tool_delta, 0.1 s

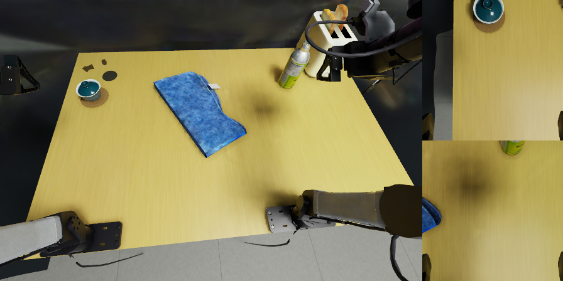R 316 311 342, -5 89 46, 100 0 10, 98. L -394 311 273, -5 88 47, 99 0 11, 98. Camera 617, 4 89 46, 100 -5 0

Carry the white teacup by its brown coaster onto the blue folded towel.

L501500505500501500492
